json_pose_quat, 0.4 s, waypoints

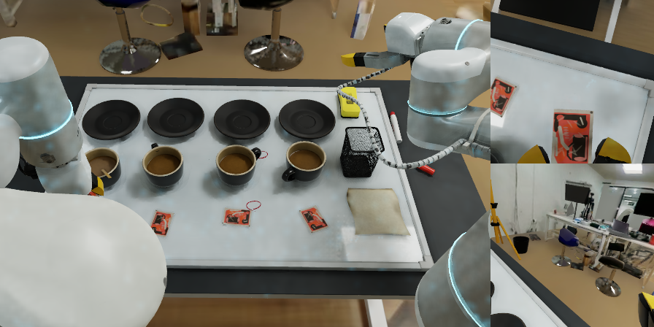R 949 -285 237, 77 53 -35, 61 -78 17, 134. L 584 356 102, 0 0 -100, -16 99 0, 44. Camera 68 42 831, 64 -3 -77, -3 -100 1
{"right": {"position": [0.949, -0.285, 0.237], "rotation": [0.118, -0.760, -0.312, -0.558], "gripper": 0.134}, "left": {"position": [0.584, 0.356, 0.102], "rotation": [0.003, -0.083, 0.997, 0.002], "gripper": 0.044}}

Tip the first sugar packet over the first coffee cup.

{"left": {"position": [0.584, 0.356, 0.075], "rotation": [0.002, -0.083, 0.997, 0.001], "gripper": 0.037}}
